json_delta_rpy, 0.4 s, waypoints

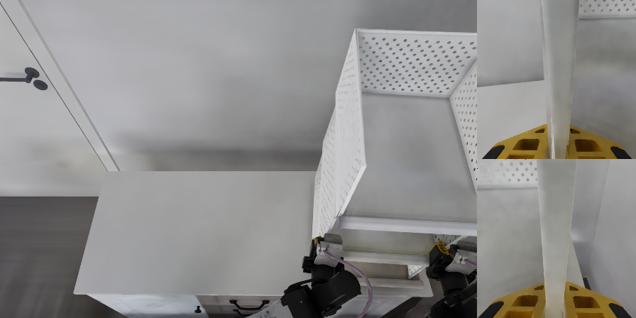R 343 -514 296, 97 -16 -20, -16 -99 1, 6. L 353 -200 297, 96 -15 -25, -15 -99 0, 6. Camera 18 -5 1155, 58 3 -82, 2 -100 -3

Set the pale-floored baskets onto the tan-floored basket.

{"right": {"position": {"x": -0.4, "y": -1.4, "z": 0.6}, "rotation": {"roll": -1.7, "pitch": -0.3, "yaw": -0.2}, "grip": 0.32}, "left": {"position": {"x": -0.3, "y": 0.6, "z": -1.2}, "rotation": {"roll": 0.4, "pitch": -0.1, "yaw": 0.2}, "grip": 0.32}}
